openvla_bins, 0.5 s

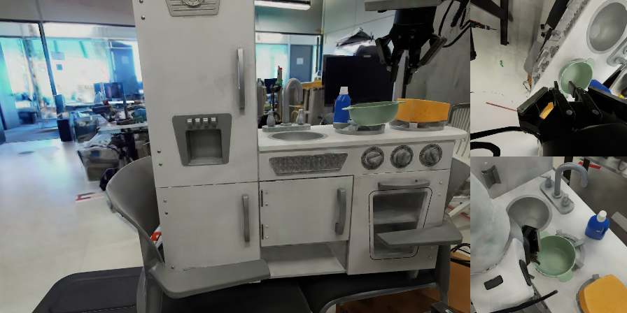R 387 -184 612, 7 89 46, -60 -33 72, 30. Camera 215, -5 -97 -24

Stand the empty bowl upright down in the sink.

128 134 131 128 129 128 85
